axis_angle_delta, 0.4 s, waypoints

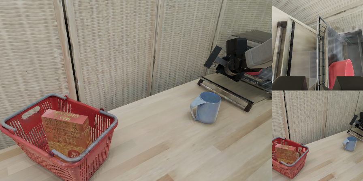R 409 -331 115, 53 -70 -48, -1 -57 82, 11. Camera 4 465 497, 72 -47 -51, -55 -84 1

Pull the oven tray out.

position: -1.1 1.7 0.2; rotation: 0.55 0.61 -0.57 1.8; gripper: 0.5
